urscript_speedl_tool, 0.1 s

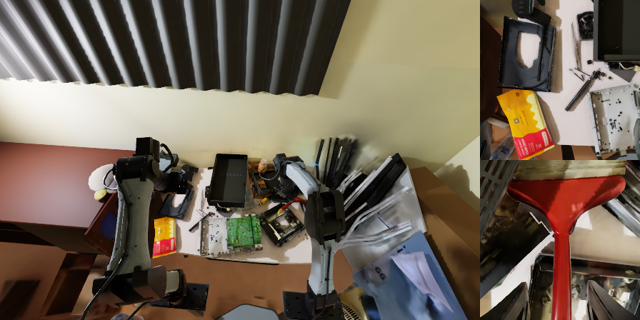R 247 773 487, 25 97 2, 69 -16 -70, 41. L -230 562 395, 5 90 43, 100 -3 -6, 98. Camera 853, 2 73 69, 100 -2 0

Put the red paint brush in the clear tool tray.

speedl(in_tool([0.000, 0.000, 0.000, 0.00, 0.00, 0.00]), a=5) # right
rq_move(150) # right
speedl(in_tool([0.000, 0.000, 0.000, 0.00, 0.00, 0.00]), a=5) # left
rq_move(0) # left
